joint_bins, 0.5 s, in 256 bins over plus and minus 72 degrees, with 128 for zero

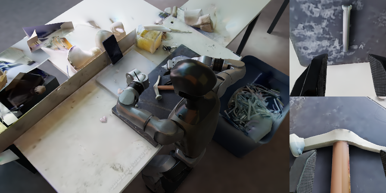R joints 8 -71 -4 -32 58 36 17, 245 -164 105, 56 52 -65, 66 -75 -2, 55. L joints -99 26 -87 5 -14 73 -76, 282 36 105, -1 12 -99, -100 8 1, 36. Camera -170 455 1132, 35 -39 -85, -74 -67 0

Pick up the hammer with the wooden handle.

done
